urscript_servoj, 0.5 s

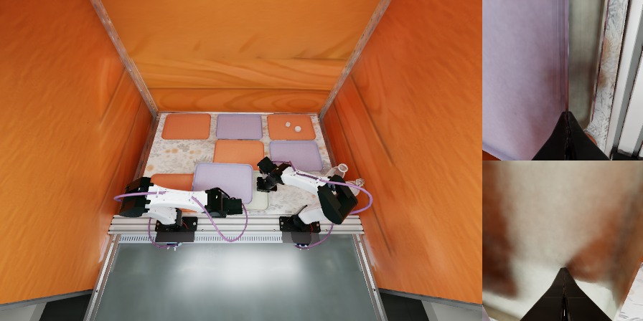R joints 42 80 41 -39 -12 41, 172 -115 37, 2 30 -96, 0 -96 -30, 0. L joints -87 80 51 -59 -24 6, 81 84 90, 39 -1 -92, -92 4 -39, 1. Camera -176 4 944, 50 -2 -86, 0 -100 2
servoj([0.7385, 1.3970, 0.7157, -0.6722, -0.2070, 0.7157]) # right
rq_move(255) # right
servoj([-1.5184, 1.3883, 0.8872, -1.0330, -0.4123, 0.1094]) # left
rq_move(251) # left

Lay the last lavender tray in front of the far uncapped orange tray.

servoj([0.7414, 1.3966, 0.6984, -0.6604, -0.1808, 0.7193]) # right
servoj([-1.2957, 1.2587, 0.7985, -0.9829, -0.3879, 0.3452]) # left
rq_move(255) # left
